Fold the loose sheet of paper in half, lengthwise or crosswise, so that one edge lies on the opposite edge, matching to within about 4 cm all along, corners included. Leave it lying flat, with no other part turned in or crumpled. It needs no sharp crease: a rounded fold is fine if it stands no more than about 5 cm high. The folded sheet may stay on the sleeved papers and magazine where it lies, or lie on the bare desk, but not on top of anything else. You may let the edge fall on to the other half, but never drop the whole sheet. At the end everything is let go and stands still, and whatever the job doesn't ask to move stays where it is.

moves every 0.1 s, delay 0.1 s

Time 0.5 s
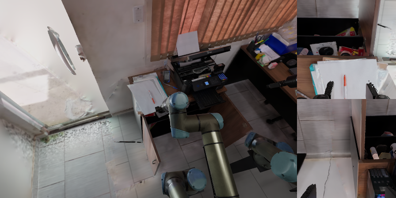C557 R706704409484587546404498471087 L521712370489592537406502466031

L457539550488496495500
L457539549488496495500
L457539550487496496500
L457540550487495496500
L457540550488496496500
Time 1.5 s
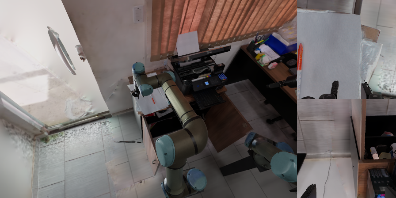C557 R706704409484587546404498471087 L483748413499600501411500454031

L482525518
L487519514
L494509506
L497504503
hold
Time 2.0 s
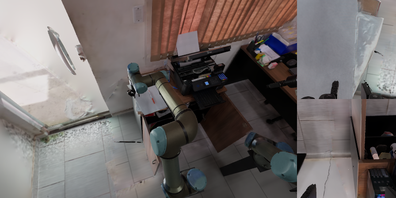C557 R706704409484587546404498471087 L478755418500600500412500453031

hold
L497507500
L495514498
L495522497
L496524497
L498521499
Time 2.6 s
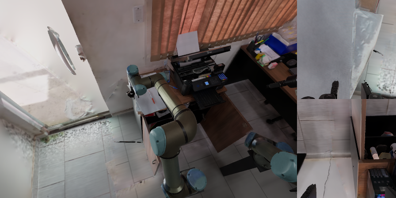C557 R706704409484587546404498471087 L476761417500600501411500454031

L499517499
L501509500
L501505499
hold
hold
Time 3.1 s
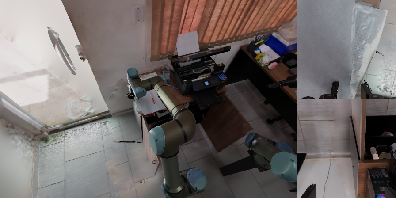C557 R706704409484587546404498471087 L476765417500600500411500453031

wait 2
L500500500500499500468
L500500500500499500468
L500500500500500500470
L500500500500500500487
L500500500500500500492
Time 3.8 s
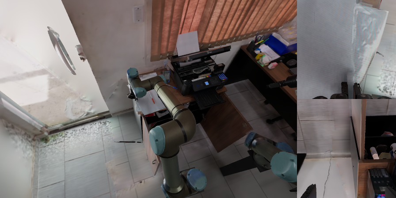C557 R706704409484587546404498471087 L476765417500600500412500453008

L500500500500500500492
L500500500500500500492
hold
hold
hold
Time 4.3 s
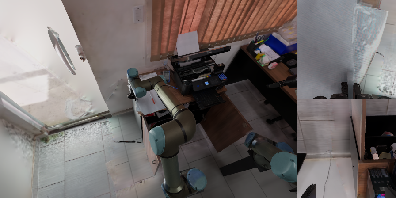C557 R706704409484587546404498471087 L476765417500600500412500453008

hold
L501492501
L503483502
L509468505
L514458507
L525455513499500502492
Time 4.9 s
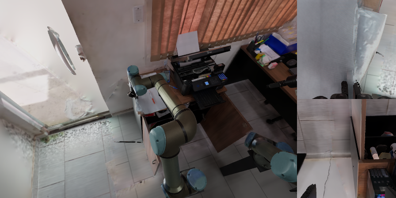C557 R706704409484587546404498471087 L478757419500600500412500453008

L532458516498500504492
L540467521496501507492
L543474522495501510492
L547487524494501513492
L548496525494501514492
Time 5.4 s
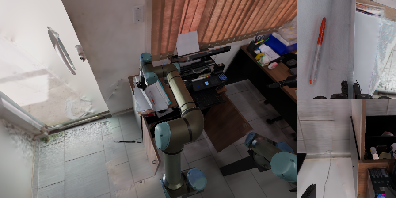C557 R706704409484587546404498471087 L496743428488599494412487454008

L546510524494501513492
L544519524494501512492
L537530519495502510492
L532535516496502508492
L521535510498502504492
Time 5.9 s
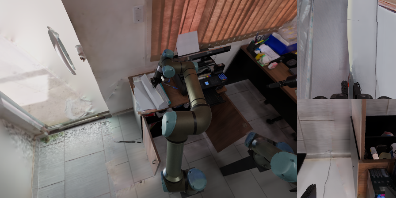C557 R706704409484587546404498471087 L515752438471595486415468459008

L514533508
L506524504
L504519502
L502510500
L501505500
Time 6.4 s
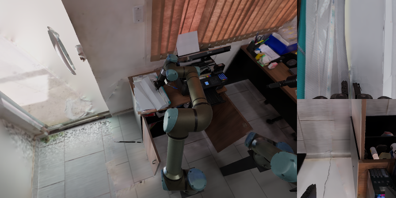C557 R706704409484587546404498471087 L519762440469594486415466460008

hold
hold
hold
hold
L500499500500500500540
L500497500500500500540
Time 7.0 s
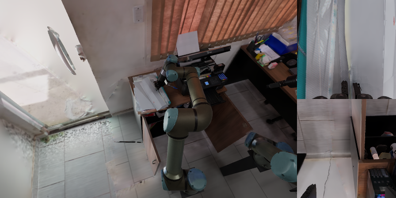C557 R706704409484587546404498471087 L519762440469594486415466460009

L500488499500500500540
L501479499500500500540
L502461493502500500540
L502449489505500499539
L503438475512501498525
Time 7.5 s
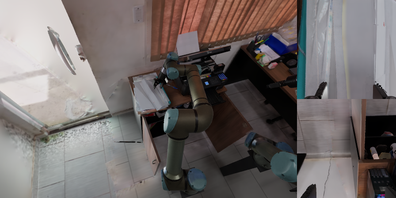C557 R706704409484587546404498471087 L519751438469594488415467459075

L503438465518502496512
L503437455522502496500
L503438455524502495500
L503445458522501496500
L503450461520502496500
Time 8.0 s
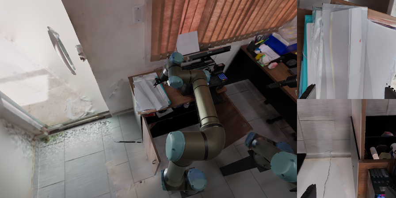C557 R706704409484587546404498471087 L521723420476595519412487454087

L502460469516501497500
L501465473514501497500
L500476482510501498500
L500482486507501499500
L500492494503500499500
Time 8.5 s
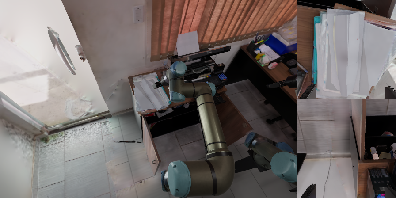C557 R706704409484587546404498471087 L522709410479590538411499454087

L500496497
hold
hold
hold
hold
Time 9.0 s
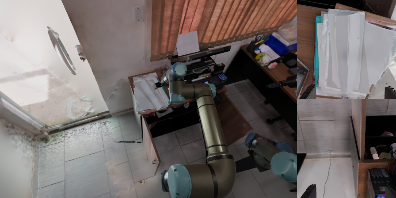C557 R706704409484587546404498471087 L522708409480590539411500453087

hold
hold
hold
hold
hold
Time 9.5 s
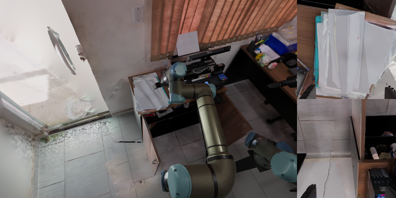C557 R706704409484587546404498471087 L522708409480590539412500453087

hold
hold
hold
hold
hold
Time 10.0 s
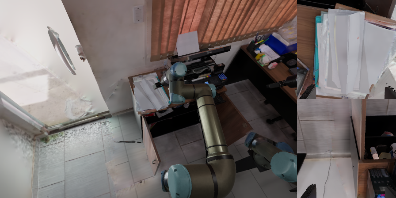C557 R706704409484587546404498471087 L522708409480590539412500453087

done
